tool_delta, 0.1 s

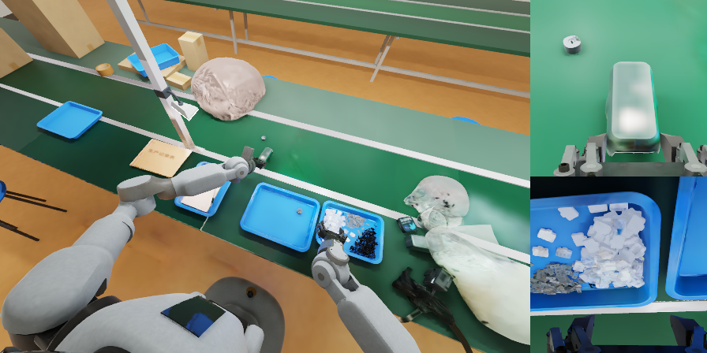R 259 790 237, 30 71 64, -90 0 43, 69. L -32 877 628, 33 69 64, 89 0 -46, 50. Camera 922, -1 86 51, 100 2 0

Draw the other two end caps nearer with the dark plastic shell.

R500500500500500500501 L500499501500500500475
